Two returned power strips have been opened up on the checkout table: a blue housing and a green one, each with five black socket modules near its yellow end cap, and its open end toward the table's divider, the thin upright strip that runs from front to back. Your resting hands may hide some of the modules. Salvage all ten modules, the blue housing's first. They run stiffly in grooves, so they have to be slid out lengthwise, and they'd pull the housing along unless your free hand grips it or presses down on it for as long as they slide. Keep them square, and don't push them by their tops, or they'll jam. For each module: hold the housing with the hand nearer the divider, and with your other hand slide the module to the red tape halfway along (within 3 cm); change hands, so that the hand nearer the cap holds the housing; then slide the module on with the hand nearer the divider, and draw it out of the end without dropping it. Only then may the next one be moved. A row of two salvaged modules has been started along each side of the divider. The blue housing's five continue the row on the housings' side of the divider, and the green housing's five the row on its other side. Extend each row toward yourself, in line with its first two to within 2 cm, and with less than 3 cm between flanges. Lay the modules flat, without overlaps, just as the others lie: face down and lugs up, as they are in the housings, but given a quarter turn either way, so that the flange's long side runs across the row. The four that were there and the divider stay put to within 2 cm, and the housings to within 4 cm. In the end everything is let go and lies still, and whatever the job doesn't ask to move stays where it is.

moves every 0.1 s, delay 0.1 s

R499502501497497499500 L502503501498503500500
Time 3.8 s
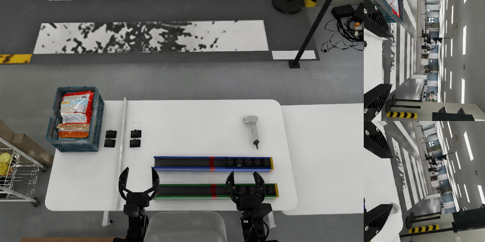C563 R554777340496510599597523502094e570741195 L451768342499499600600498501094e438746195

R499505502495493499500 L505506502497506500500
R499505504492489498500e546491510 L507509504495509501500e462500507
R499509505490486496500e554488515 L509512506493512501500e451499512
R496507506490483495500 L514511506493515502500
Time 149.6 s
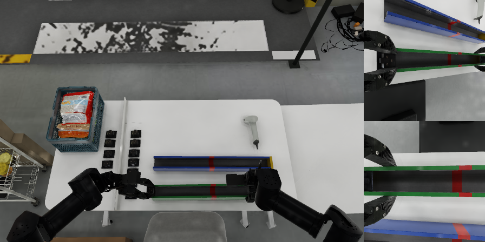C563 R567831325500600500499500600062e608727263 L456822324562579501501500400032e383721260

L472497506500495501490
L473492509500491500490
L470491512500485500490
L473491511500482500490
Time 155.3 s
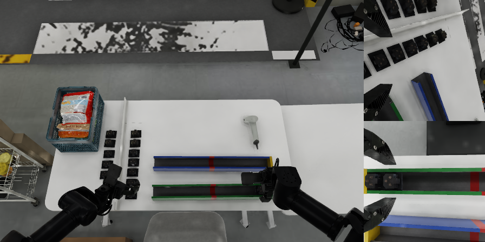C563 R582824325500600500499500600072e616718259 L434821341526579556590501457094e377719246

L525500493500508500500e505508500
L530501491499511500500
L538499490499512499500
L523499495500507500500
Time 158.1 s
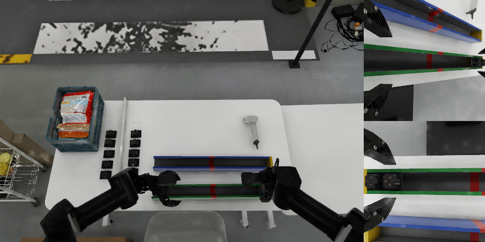C563 R582824325500600500499500600072e616718259 L492828324562579502503500400094e399732270

hold
hold
hold
hold
R500500501500500500460 L499500500500500500460
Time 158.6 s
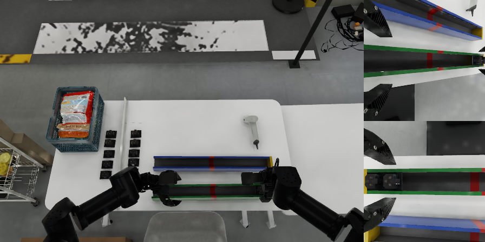C563 R582824325500600500499500600072e616718259 L493828325561579501501500400094e400732271

R500500501500500500460 L499500500500500500460
R500500501500500500460 L499500500500500500460
R500500501500500500460 L499500500500500500460
R500500501500500500464 L499500500500500500460
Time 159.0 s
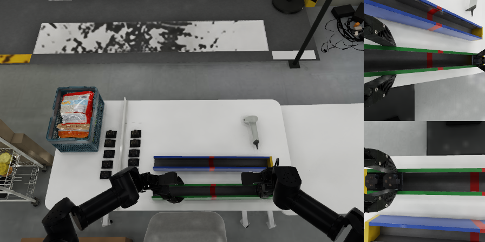C563 R582824325500600500499500600034e616718259 L493828325561579501501500400062e400732271

R500500500500500500469 L499500500500500500460
R490500500500500500469 L500500500500500500460
R480500500500500500469
R467500499
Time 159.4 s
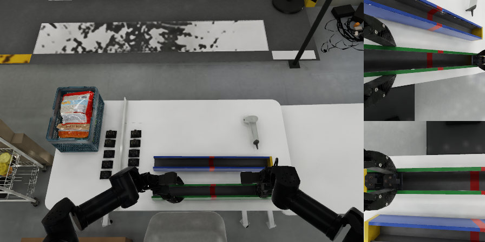C563 R580824325500600500500500600032e615719260 L493828325561579501501500400062e400732271

R463500499
R471500499
R471500499
R468500499
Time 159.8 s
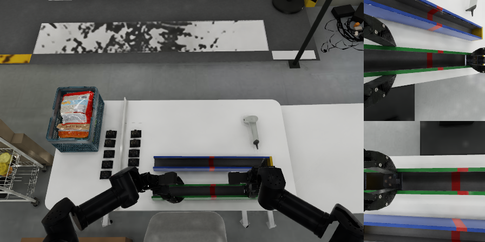C563 R568824325500600500500500600032e610724263 L493828325561579501501500400062e400732271

R469500499
R471500499
R468500500
R472500499
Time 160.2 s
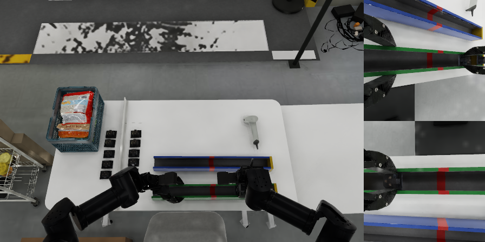C563 R556824325500600500500500600032e604729267 L493828325561579501501500400062e400732271

R473500500
R469500500
R472500500
R477500499
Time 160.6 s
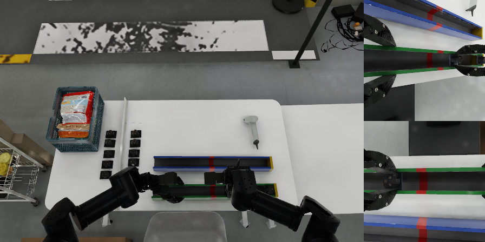C563 R543824325500600500499500600032e597733271 L493828325561579501501500400062e400732271

R479501500
R478501499
R489501499
R491500499
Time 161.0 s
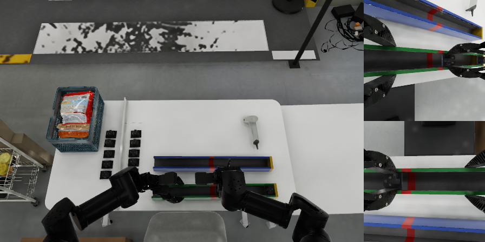C563 R535824325500600500499500600032e591735274 L493828325561579501501500400062e400732271

R490500500
R489500500
R492501500
R494501499
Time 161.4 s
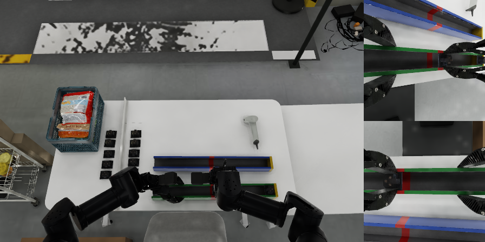C563 R531824325500600500499500600032e588736276 L493828325561579501501500400062e400732271

R493500499
R493500499
R493500500
R497501500
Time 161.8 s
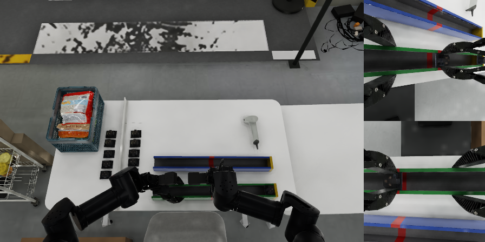C563 R528824325500600500499500600032e586737277 L493828325561579501501500400062e400732271

Re497504497
Re498503496
hold
R500500499500500500540 L500500500500500500514
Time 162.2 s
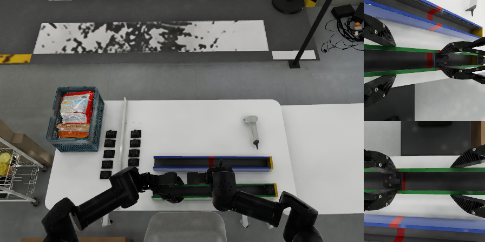C563 R528824325500600500499500600032e585737276 L493828325561579501501500400062e400732271

R500500499500500500540 L500500500500500500510
R512500499500500500540 L509494500500500500509
R523500500500500500540 L518489500
R533500501500501500529 L530484500
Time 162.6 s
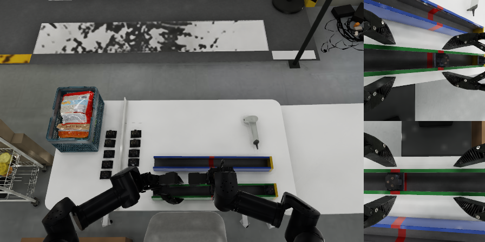C563 R531824325500600500499500600070e587737275 L494827324561580501501500400071e401732271

R534500501500500500519 L533485501
R532500501500500500509 L531487501
R532499501 L530490502
R534499500 L532494502
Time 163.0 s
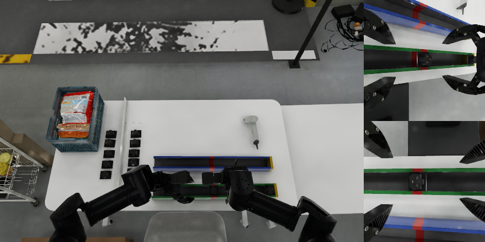C563 R544824325500600499499501600095e597734270 L506823324561579501501500400071e406733275

R526499501 L525496501
R523502501 L522498501
R524505501 L523501501
R521504500 L520499499
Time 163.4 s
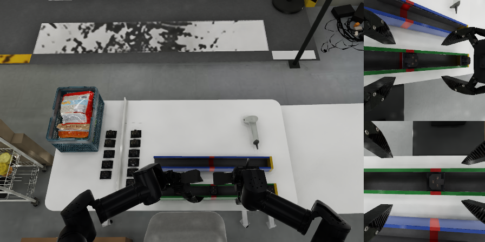C563 R555825325500600499499501600095e603730267 L517821325561579501501500400071e413735277

R516505500 L514501500
R514507500 L513502502
R517507500 L515500500
R509504500 L507500500
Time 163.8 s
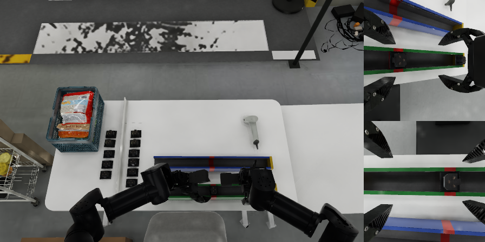C563 R562827325500600499499501600095e606728264 L524821325561579501501500400071e418737279

R507503501 L506500501
R507504501 L507501501e507504498
R509505500 L508500500e507504498
R507505500 L507500499
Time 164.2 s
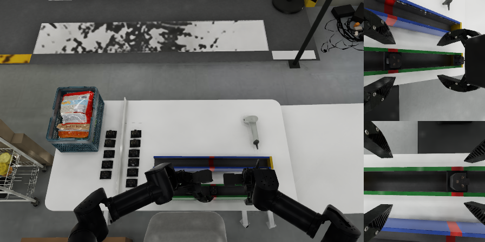C563 R565829325500600499499501600095e607728263 L527822325561579501501501400071e421737279

R505503500 L504500500
R505502500 L505500500
R506503501 L506500501
R506503501 L506500500
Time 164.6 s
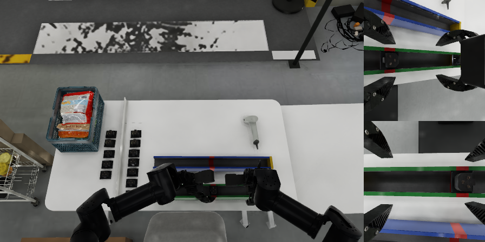C563 R566830325500600499499501600095e607728263 L529822325561579501501500400071e423738279

R504501500 L502500501
R501500500
hold
hold
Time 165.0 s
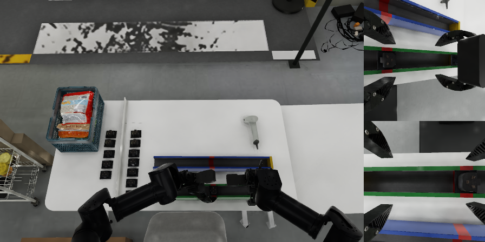C563 R568831325500600499499501600095e608728262 L530822325561579501501500400071e424738280

hold
R499500501501500500460 L501500500500500500460
R498500501501500500460 L502500500500500500460
R498500500500500500460 L501500500500500500460
R499500500500500500460 L500500501500500500460
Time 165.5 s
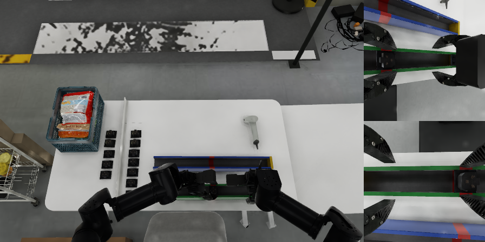C563 R567831325500600500499500600070e608728262 L530822325561579501501500400042e424738280

R500500500500500500460 L500500501500500500464
R500500501500500500460 L500500500500500500468
R500500501500500500460 L489501500500500500468
L477501500500500500469
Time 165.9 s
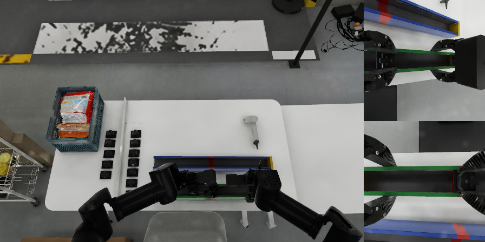C563 R567831325500600500499500600062e608728262 L530822325561579501501500400032e423738279

L467501499
L464501499
L470501499
L470501499
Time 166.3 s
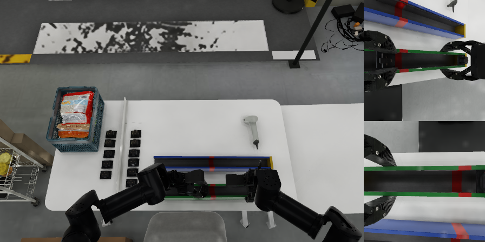C563 R567831325500600500499500600062e607728262 L517822325561579501501500400032e414736277

L466501498
L469501499
L470501498
L467501498
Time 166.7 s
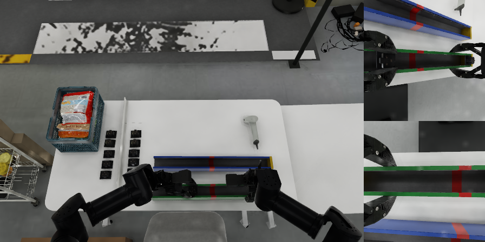C563 R567831325500600500499500600062e607728262 L505822325561579501501500400032e405734274

L469501500
L470501499
L467501498
L469502499
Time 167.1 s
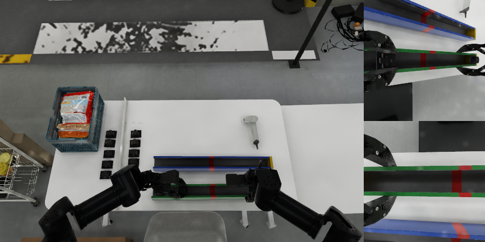C563 R567831325500600500499500600062e607728262 L493822325562579501501500400032e398731270

L469501499e486496487
L466501498e484495485
L468502500
L468502500
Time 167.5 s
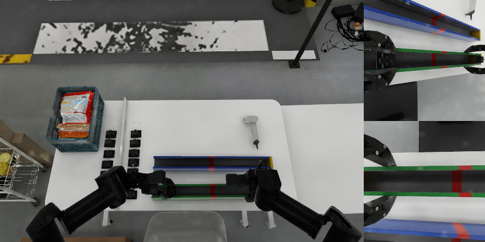C563 R567831325500600500499500600062e607728262 L480822325562579501501500400032e392728266

L465501499
L468502499
L469502499
L466501498
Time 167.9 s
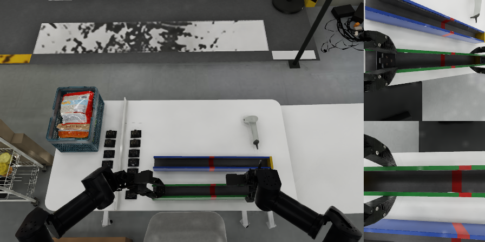C563 R567831325500600500499500600062e607728262 L468822325562579501500501400032e387724263

L467502500
L467502500
L465501499
L467501500
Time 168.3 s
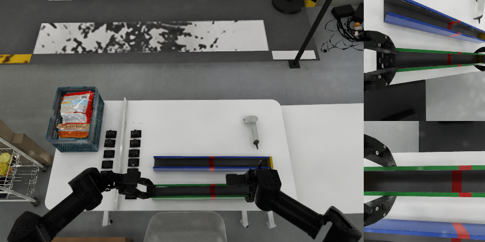C563 R567831325500600500499500600062e607728262 L456822324562579500500500400032e383721260

L472497502500494500490
L473493503500490500490
L470492503500486500490
L474491504500483500490
